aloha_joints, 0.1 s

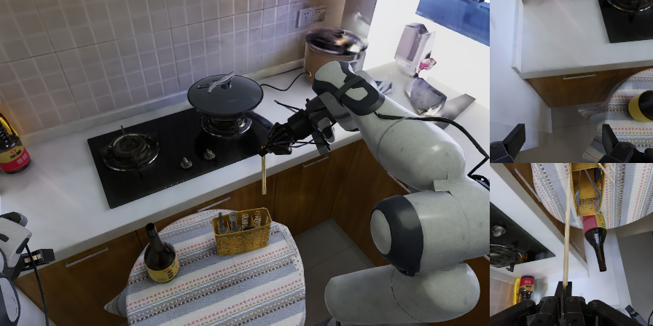R joints -18 -17 3 -130 55 100 74, 478 -247 414, 13 78 -61, -97 23 8, 5. L joints 5 -65 5 -162 3 124 7, 345 400 406, 48 2 -88, 1 -100 -2, 87. Camera -168 61 1145, 63 -24 -74, -36 -93 0
[0.089, -1.141, 0.095, -2.822, 0.049, 2.169, 0.124, 0.99, -0.315, -0.297, 0.058, -2.277, 0.960, 1.741, 1.286, 0.05]

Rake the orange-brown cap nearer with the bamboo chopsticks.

[0.089, -1.141, 0.095, -2.822, 0.049, 2.169, 0.124, 1.00, -0.346, -0.151, 0.036, -2.111, 0.817, 1.804, 1.066, 0.00]
